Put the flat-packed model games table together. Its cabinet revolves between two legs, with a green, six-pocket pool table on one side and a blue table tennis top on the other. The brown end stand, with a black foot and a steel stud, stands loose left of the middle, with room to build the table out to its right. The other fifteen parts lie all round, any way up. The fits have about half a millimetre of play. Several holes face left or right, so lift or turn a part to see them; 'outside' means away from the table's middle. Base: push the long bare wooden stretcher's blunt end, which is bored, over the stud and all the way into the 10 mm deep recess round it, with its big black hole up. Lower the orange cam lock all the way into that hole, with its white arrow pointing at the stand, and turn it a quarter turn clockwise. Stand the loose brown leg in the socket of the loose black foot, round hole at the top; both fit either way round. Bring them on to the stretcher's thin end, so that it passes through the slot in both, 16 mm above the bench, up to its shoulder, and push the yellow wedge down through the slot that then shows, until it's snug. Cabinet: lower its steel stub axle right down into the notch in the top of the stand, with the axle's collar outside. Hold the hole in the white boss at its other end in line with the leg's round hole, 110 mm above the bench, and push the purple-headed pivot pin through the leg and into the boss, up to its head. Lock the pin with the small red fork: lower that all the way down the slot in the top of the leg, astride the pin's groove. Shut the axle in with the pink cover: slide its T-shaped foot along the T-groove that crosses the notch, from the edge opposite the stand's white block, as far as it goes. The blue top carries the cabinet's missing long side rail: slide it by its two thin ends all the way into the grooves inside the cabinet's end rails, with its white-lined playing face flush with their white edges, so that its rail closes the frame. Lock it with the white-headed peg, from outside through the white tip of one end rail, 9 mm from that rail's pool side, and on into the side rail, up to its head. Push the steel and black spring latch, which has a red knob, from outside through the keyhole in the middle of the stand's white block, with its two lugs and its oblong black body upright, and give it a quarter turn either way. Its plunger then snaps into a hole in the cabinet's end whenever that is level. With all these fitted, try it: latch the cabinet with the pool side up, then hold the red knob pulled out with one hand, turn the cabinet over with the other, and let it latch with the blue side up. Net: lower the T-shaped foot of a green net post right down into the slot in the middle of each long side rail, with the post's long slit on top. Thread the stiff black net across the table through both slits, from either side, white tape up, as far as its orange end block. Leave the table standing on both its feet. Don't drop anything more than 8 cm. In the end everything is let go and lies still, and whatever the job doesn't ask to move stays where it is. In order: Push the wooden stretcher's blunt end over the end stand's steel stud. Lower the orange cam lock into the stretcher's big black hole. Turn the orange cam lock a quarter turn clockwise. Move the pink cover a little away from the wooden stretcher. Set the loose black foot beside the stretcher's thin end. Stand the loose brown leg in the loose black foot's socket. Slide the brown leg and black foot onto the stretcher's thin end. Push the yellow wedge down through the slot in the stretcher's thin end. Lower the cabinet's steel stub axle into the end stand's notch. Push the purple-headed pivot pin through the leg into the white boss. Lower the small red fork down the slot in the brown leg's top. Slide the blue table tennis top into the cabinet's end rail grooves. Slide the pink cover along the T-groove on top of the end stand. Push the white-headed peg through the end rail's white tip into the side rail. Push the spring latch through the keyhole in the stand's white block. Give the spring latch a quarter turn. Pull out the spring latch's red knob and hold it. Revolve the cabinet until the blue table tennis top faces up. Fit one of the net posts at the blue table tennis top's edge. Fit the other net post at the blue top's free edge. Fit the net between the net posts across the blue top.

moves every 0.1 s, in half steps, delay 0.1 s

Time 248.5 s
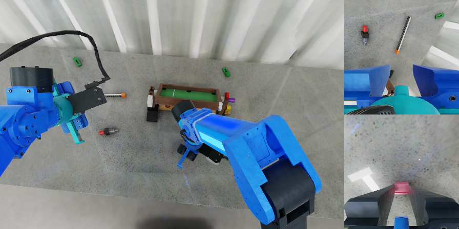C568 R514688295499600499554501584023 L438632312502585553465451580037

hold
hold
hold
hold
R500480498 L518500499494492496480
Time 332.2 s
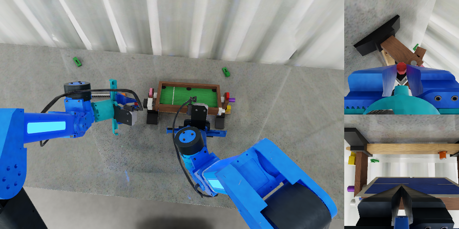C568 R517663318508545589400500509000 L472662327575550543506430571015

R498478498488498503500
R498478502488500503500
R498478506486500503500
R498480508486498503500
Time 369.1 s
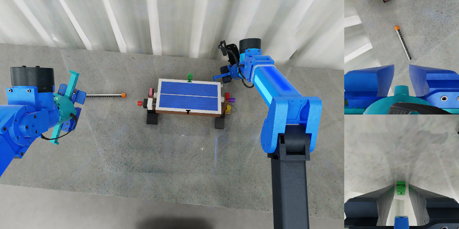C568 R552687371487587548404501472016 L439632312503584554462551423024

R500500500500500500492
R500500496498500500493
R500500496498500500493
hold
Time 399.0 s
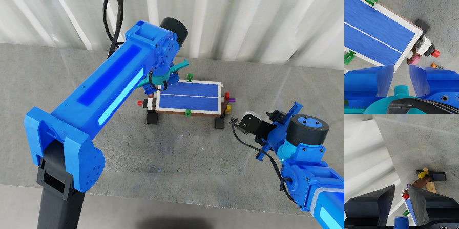C568 R563644307503564577460571443023 L486647334497598519413507451025

L386554541486428491500
L384558537486428491500
L383566527488430491500
L385570521488430493500
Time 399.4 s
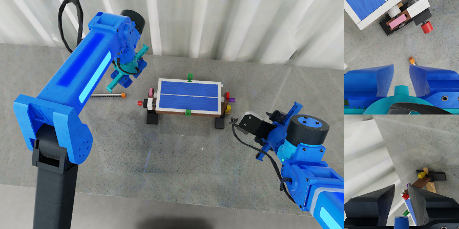C568 R563644307503564577460571443023 L464656343497599511445507417025

L391574517490434492500
L396578511490438492500
L420572506492450494500
L436566503494460496500
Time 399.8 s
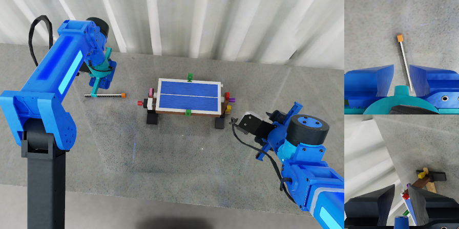C568 R563644307503564577460571443023 L442668346499600504483504401025

L464558500496474496500
L476554499496482498500
L490538496496492498500
L498522494
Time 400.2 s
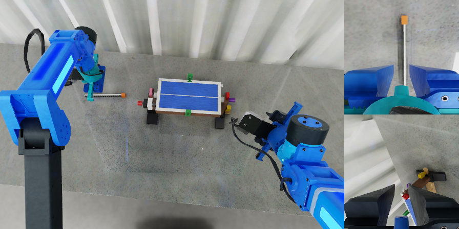C568 R563644307503564577460571443023 L435677347500600502500502400025

L500510496
L500508496
L500510494
L500508494
L500508496
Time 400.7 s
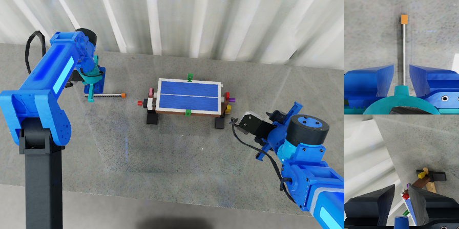C568 R563644307503564577460571443023 L434678347501600502500502400025

L500506496
L500504496
hold
hold
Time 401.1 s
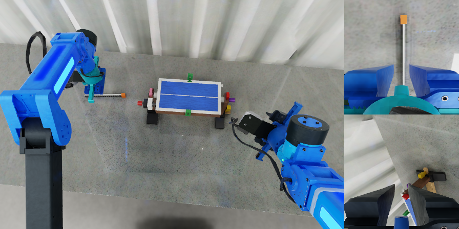C568 R563644307503564577460571443023 L434679346501600502500502400025

L500510496500500502490
L502520496500500502490
L500520502502500502494
L500514508
L500516506
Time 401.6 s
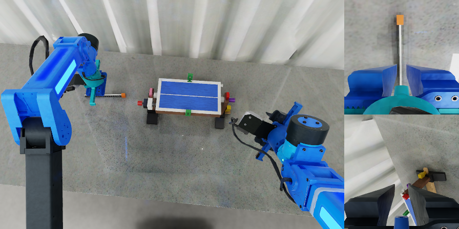C568 R563644307503564577460571443023 L435682345501600501501501400015

L498518504
L498518504
L500516502
L500514502
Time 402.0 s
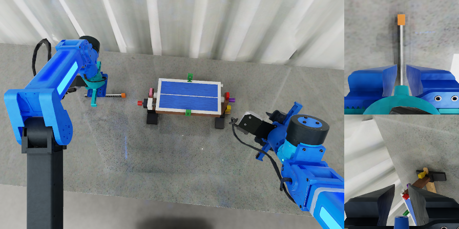C568 R563644307503564577460571443023 L435686345501600501501501400015

L498508504
L498504504
hold
L498500504
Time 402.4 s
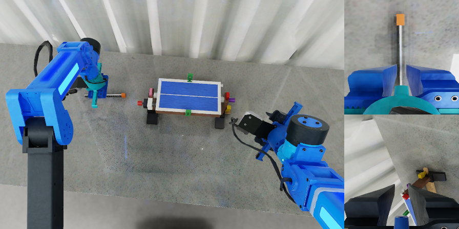C568 R563644307503564577460571443023 L435687345501600501501501400015

L498500504
L498500504
hold
hold
hold
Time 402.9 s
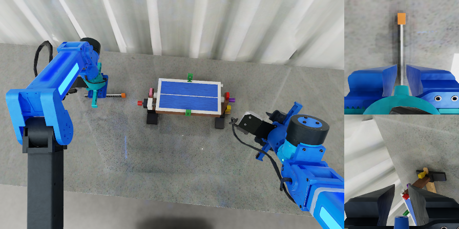C568 R563644307503564577460571443023 L434687346500600501501501400015

L502500500500500500485
L500500500500500500485
hold
hold
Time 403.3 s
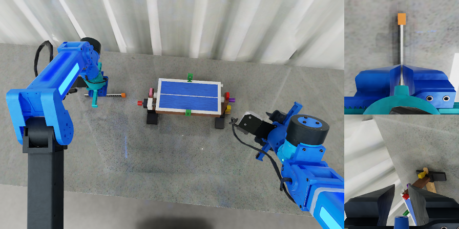C568 R563644307503564577460571443023 L435687346500600502500502400003

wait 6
R482496497494500506495 L502480500
R462492494489498513495 L502458498
R440486491483496521500 L507438480498504494498
R425488487477496527500 L512426463497510488498
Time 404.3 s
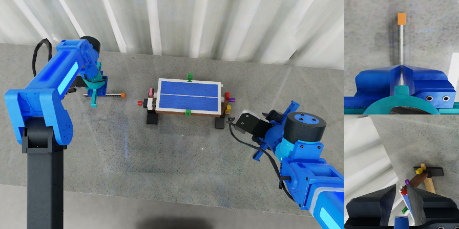C568 R559643306499567574458567439019 L435683344500600500500500400002

R403484480468494535500 L525418433493518478498
R387480475462492542500 L534418412489524472498
R377480471458492546500 L552418406489528468498
R377484469456492546500 L566420409489530466498
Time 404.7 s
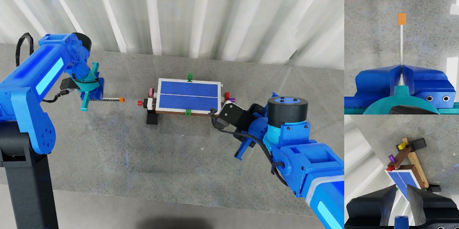C568 R540638304480577561449545427019 L439669331513599493490495401002

R383482469458494544500 L588430416488530464498
R389480471460494540500 L603436421486530465498
R407482476465494534500 L619448435487528467498
R423486479471496529500 L626454444489526468498
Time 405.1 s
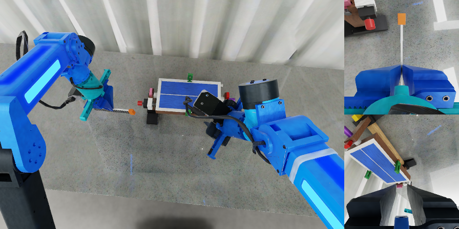C568 R517633300454581538446508416019 L457656315532593480469490406002

R441488485477498523500 L628462454489524470498
R449488488483496519500 L624466463491522470498
R470492491490498510500 L607474473491516476498
R486498495494500504500 L589482478491514480498
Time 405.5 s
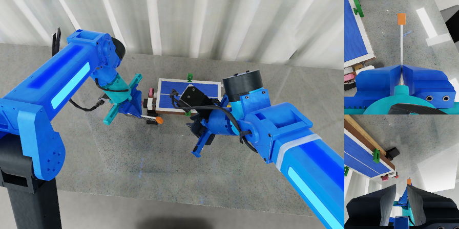C568 R508631298445578529447494415019 L478651309542586470455491411002

R496500498 L567486483493510484498
L555486486493508486498
L534490491496504492498
L516492493
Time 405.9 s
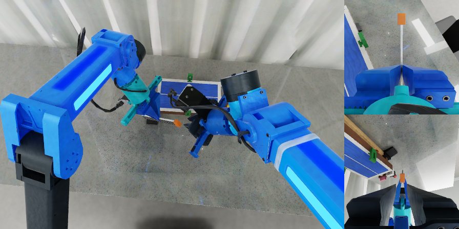C568 R508631298444578528447492416019 L490649306546581464448491415003

L506494498
L504494498
L504494498
L504494498
L502494498
L502496500
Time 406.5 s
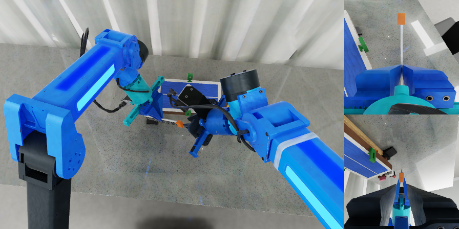C568 R507631298444578527447492416019 L491649306547580463448491415003

hold
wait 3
R494508502
R490518504498500502500
R492514504
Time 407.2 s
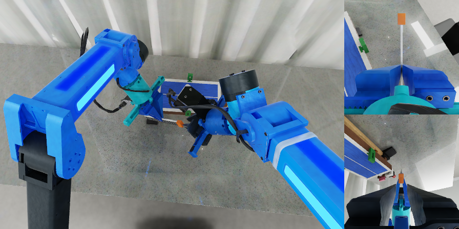C568 R507632298444578527447491416019 L491649306547580463448491415003

R492514504
R490514504
R490518504
R494516504
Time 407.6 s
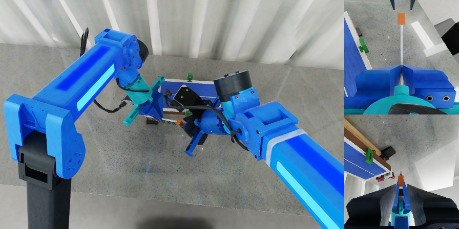C568 R504634299443578526447490416019 L491649306547580463448491415003

R494514506
R494514506
R496514504
R500510504
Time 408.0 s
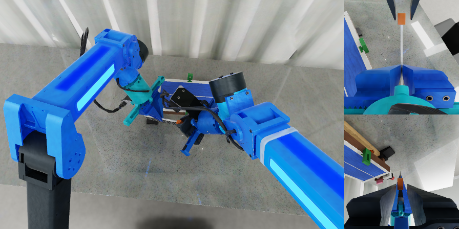C568 R503636299443578526448490415019 L491649306547580463448491415003

R502508502
R504506502
R504506502
R504506502
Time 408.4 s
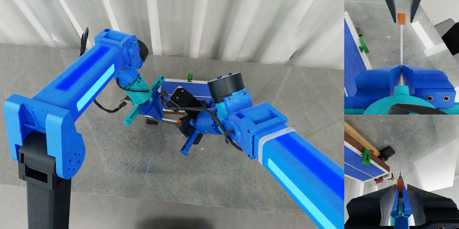C568 R502637299443578526448490415019 L491649306547580463448491415003

R504506502
R502502500
R502502500
hold
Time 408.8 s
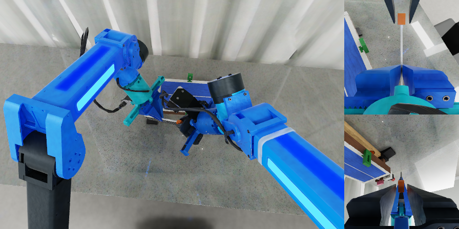C568 R503637300443578527447490416019 L491649306547580463448491415003

hold
R500498502500500500481
R500498500500500500481
R500498500500500500491
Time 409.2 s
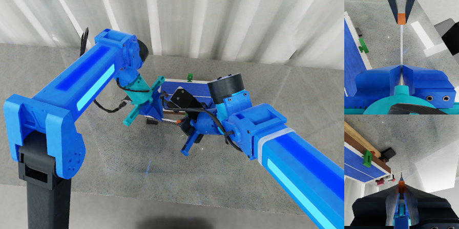C568 R503637300444578527447490416009 L491649306547580463448491415003

R500500500500500500491
R500500500500500500491
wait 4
L500500500500500500514
L500500500500500500508
L500500500500500500505
hold
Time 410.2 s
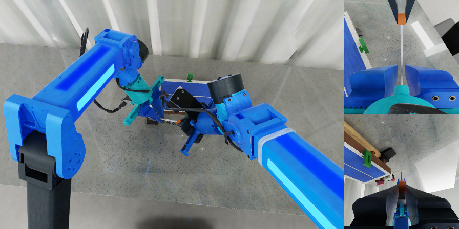C568 R503637300444578527447490416009 L491648306547580463448491415011

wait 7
R512516489502506496491 L490484506
R521530479504512490491 L481470515
R536548464509520484491 L457466514510496506500
R544554458513524479491 L438474509521494513500
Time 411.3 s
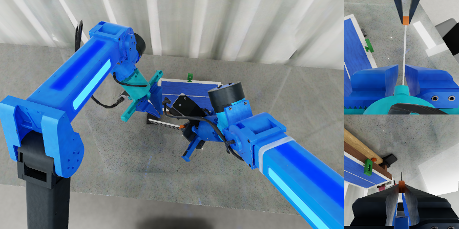C568 R506642296449580530443494418009 L489644308548580465449493414010

R558564443523538479491 L410476510543490524500
R565568433533548479491 L393480515559484531500
R551558436546558490491 L379482519568480535500
R536542446556566500491 L375482526570478537500
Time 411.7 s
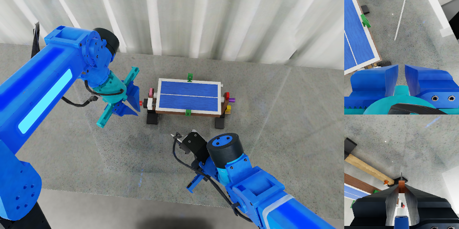C568 R516656281470581550427514433009 L472639307538592491456510411010

R507516470565568515491 L381482527568480535500
R489500488567568527491 L385478527566482533500
R470482507566562541491 L405480526557486530500
R463472514564556549491 L419480524549488526500
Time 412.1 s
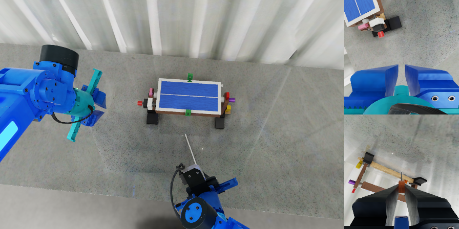C568 R516664273494553585407527476009 L448635309515592536463539415010

R465468518554544548491 L437482519539492520500
R475470515546534540491 L447482518533494519500
R485476513533526531491 L469488515521496513500
R490480508527520525491 L484492511510498508500
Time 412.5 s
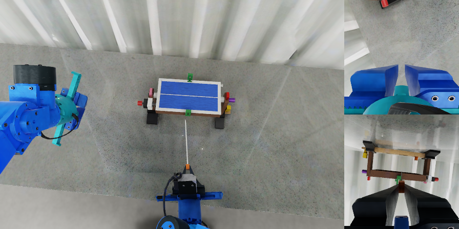C568 R508660276504526596400506502009 L439633311505585552463550422010

R500486504517514513491 L494494508506500504500
R508492500508508506491 L496496506504502504500
R510496498 L496496506504502504500
R510498498 L496496506
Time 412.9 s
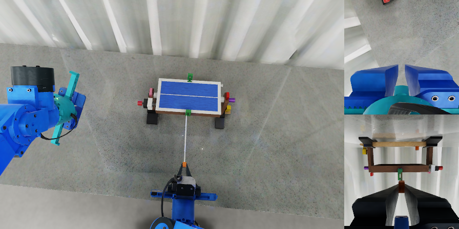C568 R507659277507520598400498507009 L439633311504585553463551422010

R510498498 L496498504
R510498498 L496498502
R508500498
R504500500
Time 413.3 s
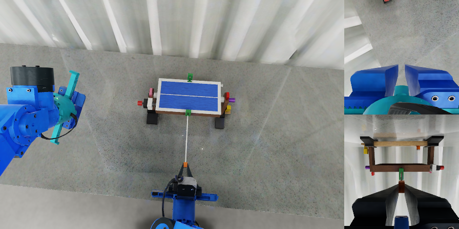C568 R508658277508520598400499508009 L439632312504584554462551423010

hold
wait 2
R500496502498500500491
R500494504496500500491
R498492504494500502491
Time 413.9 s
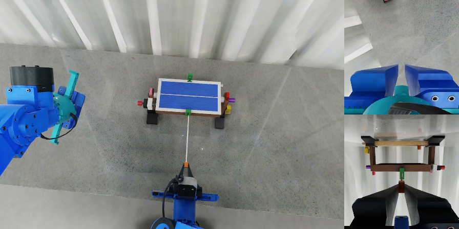C568 R508658277508520598400499509009 L439632312503584554462551423010

R496496504494498502491
R496496504494498502491
R496496504494498502491
R496498502
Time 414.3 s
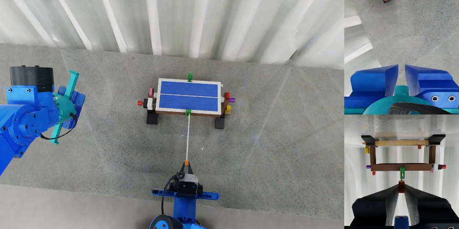C568 R508656278508523597400498509009 L439632312503584554462551423010

R496500502
R496500502
R494500502
R494500500
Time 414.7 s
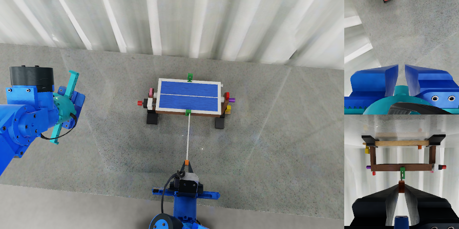C568 R508656278508523597400498509009 L439632312503584554462551423010

R496500500
hold
hold
hold
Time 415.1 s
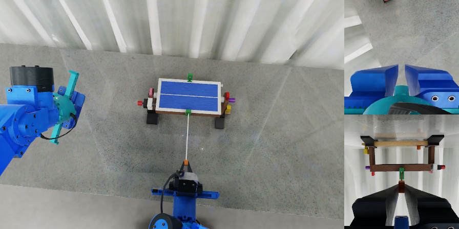C568 R508656278508524597400498508009 L439632312503584554462551423010

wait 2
R500500504
R500500508
R500500510500500502491
R500500510
R498500506
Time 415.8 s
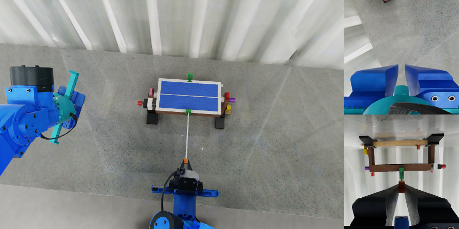C568 R508656280508524597400496509009 L439632312503584554462551423010

hold
hold
hold
hold
hold
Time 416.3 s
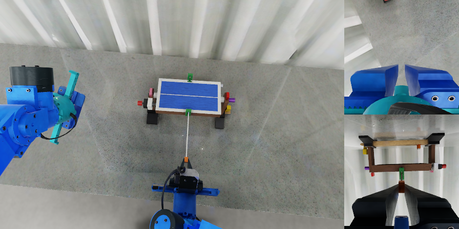C568 R508656280507524597400496509009 L439632312503584554462551423010

hold
hold
R500500508
R501498514500500502491
R499498516
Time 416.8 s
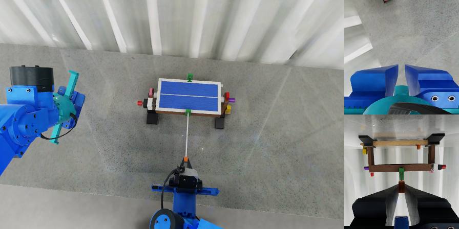C568 R508656281507524597400497508009 L439632312503584554462551423010

R499498516
R499498516498498502491
R501498516
R499496512
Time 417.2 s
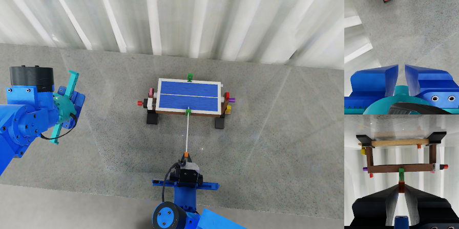C568 R508656284507525597400496508009 L439632312503584554462551423010

R498496506
hold
hold
hold
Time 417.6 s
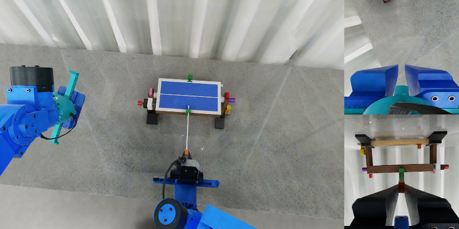C568 R508656285507525597400496508009 L439632312503584554462551423010

R498498510
R501500522
R497500516
R497502514500500502491
R499502516
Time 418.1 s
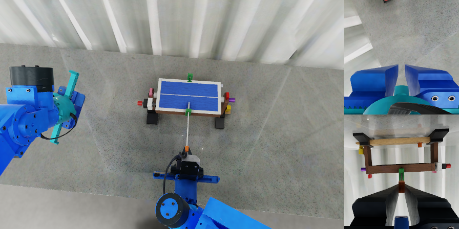C568 R508655288507525597400495508009 L439632312503584554462551423010

R499502518
R498502510
R500502510
R501502512
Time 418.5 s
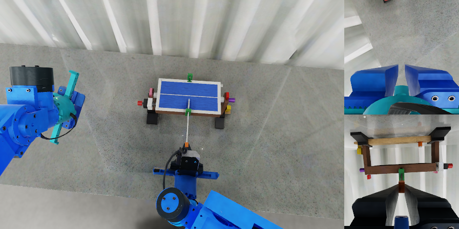C568 R508655290507525597401494509009 L439632312503584554462551423010

R499502514
R499502514
R500502508
hold
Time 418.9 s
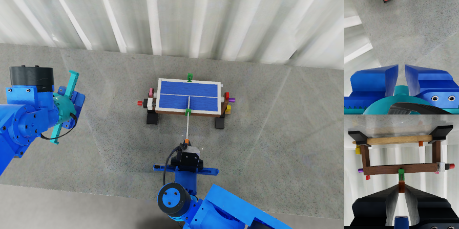C568 R509656293507525597401494509009 L439632312503584554462551423010

hold
hold
R500502510
R501500520
R499500528
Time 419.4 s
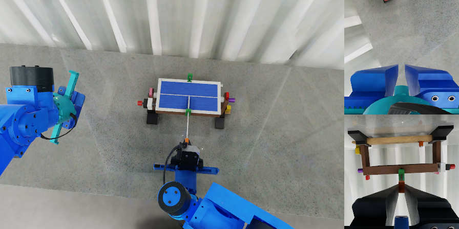C568 R509656295507525597401494509009 L439632312503584554462551423010

R499500528
R499500524
R501500520
R501500518
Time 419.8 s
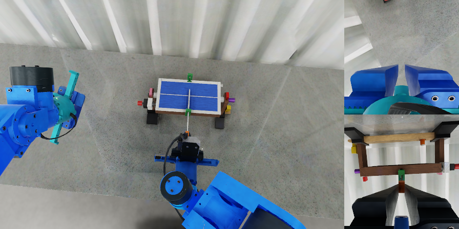C568 R509656299507525597401494509009 L439632312503584554462551423010

R501500516
R501500516
R501500516
R499500512
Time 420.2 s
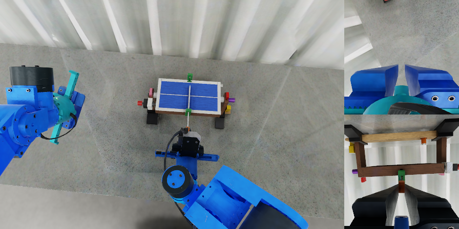C568 R509655303507525597401494509009 L439632312503584554462551423010

R498502506
hold
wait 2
R500502508
R501500516498500500491
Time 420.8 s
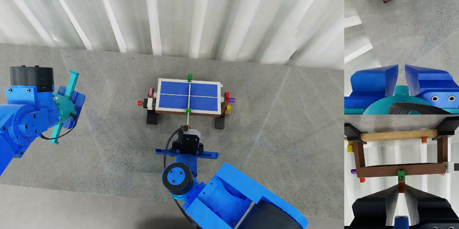C568 R509655304507525597401494509009 L439632312503584554462551423010

R499500518
R499500516
R501498512
R501500512498500500491
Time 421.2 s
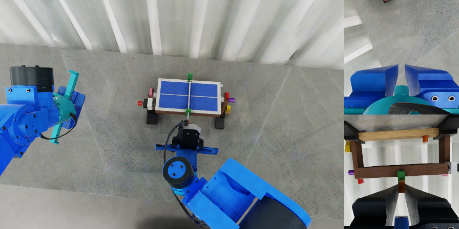C568 R510655307507526596401494509009 L439632312503584554462551423010

R501500514
R501498512
R498498506
hold
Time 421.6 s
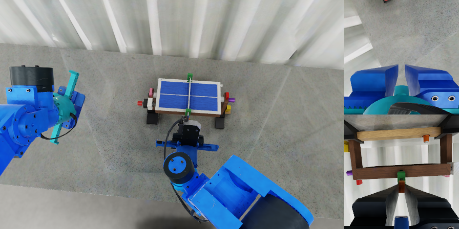C568 R510655309507526596401494509009 L439632312503584554462551423010

hold
hold
R500500504
R500500508
R500500510
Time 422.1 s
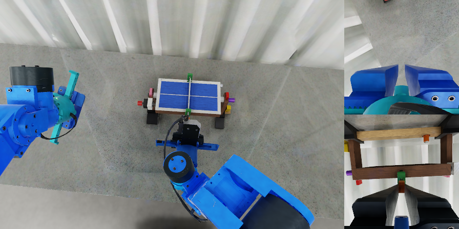C568 R510655310507527596401494509009 L439632312503584554462551423010

R498500510
R498500506
hold
hold
